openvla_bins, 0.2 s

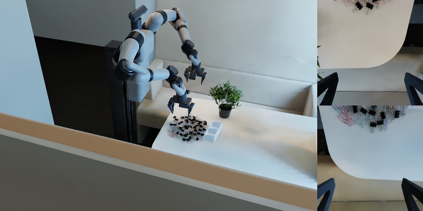R 122 43 1740, 1 83 56, 94 18 -29, 89. L 233 -156 2042, -1 81 59, -95 -19 24, 89. Base. Camera 1248, 0 -83 -56

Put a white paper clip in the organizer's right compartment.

128 128 128 128 128 128 253 128 128 128 128 128 128 253 135 132 128
